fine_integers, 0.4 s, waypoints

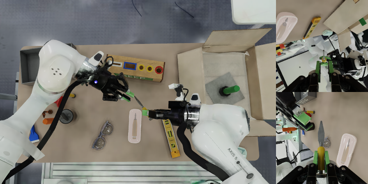R 446 -27 189, 8 83 -55, 6 -56 -83, 16. L 508 43 193, -44 -79 -42, 65 -61 45, 20. Camera 445 -2 904, 11 1 -99, 1 -100 -1
44556,-2651,18876,-21563,-185,-1154,1574,50771,4287,19262,20692,5708,-9666,1967

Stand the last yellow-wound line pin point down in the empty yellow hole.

46714,-2361,19007,-21969,1260,-211,39,51016,8687,18647,20832,7285,-9373,2957
